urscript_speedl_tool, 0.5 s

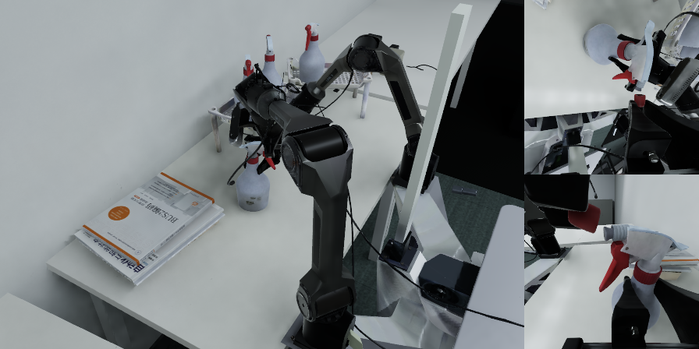R -23 713 945, -54 28 -79, -83 -1 56, 35. L 39 616 912, 24 87 43, 12 -47 88, 14. Camera 834, 0 62 79, 100 0 0

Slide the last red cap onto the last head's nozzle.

speedl(in_tool([0.000, 0.000, 0.000, 0.00, 0.00, 0.00]), a=5) # right
rq_move(255) # right
speedl(in_tool([0.012, -0.003, 0.009, -0.02, 0.12, 0.07]), a=5) # left
rq_move(237) # left
